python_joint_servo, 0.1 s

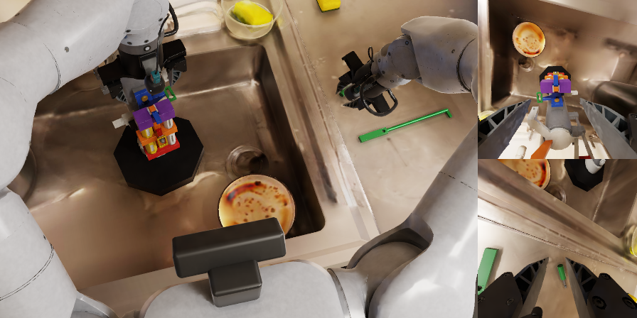R joints 39 -48 -88 -85 35 -28 21, 468 -327 195, 28 32 -91, 85 37 39, 27. L joints -52 -81 54 -83 -42 -35 -65, 446 74 384, 5 4 -100, -25 97 3, 80. Camera -71 19 1115, 43 -9 -90, -21 -98 0
right.servo_j([0.685, -0.839, -1.534, -1.475, 0.613, -0.495, 0.362])
right.gripper.move(0.027)
left.servo_j([-0.899, -1.413, 0.940, -1.455, -0.726, -0.612, -1.128])
left.gripper.move(0.080)

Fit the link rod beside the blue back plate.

right.servo_j([0.713, -0.831, -1.580, -1.434, 0.733, -0.492, 0.556])
left.gripper.move(0.081)
